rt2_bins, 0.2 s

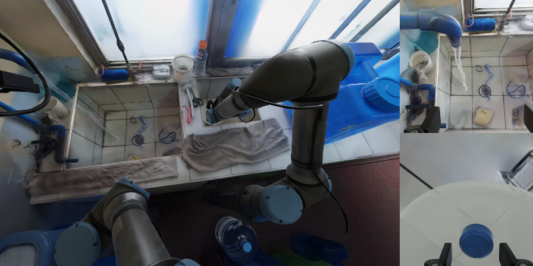R 543 -236 152, 0 23 -97, -79 -59 -14, 55. L 372 358 724, 48 0 -88, -2 -100 -1, 88. Camera 73 -1 1060, 36 -14 -92, -17 -98 8

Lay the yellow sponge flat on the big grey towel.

0 131 126 136 127 128 128 96 128 128 128 128 128 128 0
